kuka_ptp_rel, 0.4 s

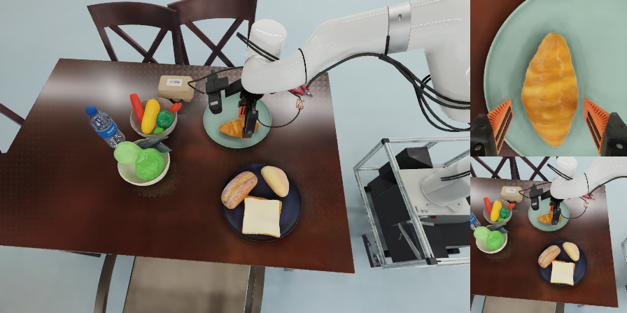R joints -15 -60 -126 1 -60 -19, 797 -216 29, 11 -1 -99, 7 -100 1, 90. Camera 851 297 797, -2 -45 -89, -100 5 0

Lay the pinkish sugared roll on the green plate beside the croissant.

PTP_REL {A1 2.21, A2 4.62, A3 4.70, A4 2.40, A5 1.24, A6 -5.61}
GRIP(90.6)
